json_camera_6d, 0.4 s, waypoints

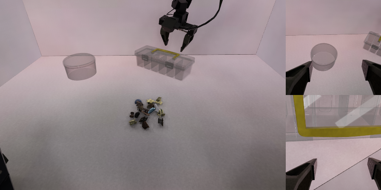R 134 -219 717, -5 66 75, -83 -45 34, 69. L -254 -217 304, 13 -19 97, 99 -3 -14, 69. Camera 337, -1 -81 -59
{"right": {"position": [0.134, -0.219, 0.717], "rotation": [-0.562, 0.602, -0.567, -0.825, -0.452, 0.338], "gripper": 0.069}, "left": {"position": [-0.254, -0.217, 0.304], "rotation": [-0.052, -0.982, -0.183, 0.990, -0.026, -0.141], "gripper": 0.069}}

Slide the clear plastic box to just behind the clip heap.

{"right": {"position": [0.126, -0.186, 0.727], "rotation": [-0.553, 0.591, -0.587, -0.832, -0.431, 0.351], "gripper": 0.069}, "left": {"position": [-0.254, -0.217, 0.304], "rotation": [-0.051, -0.982, -0.184, 0.990, -0.025, -0.140], "gripper": 0.069}}
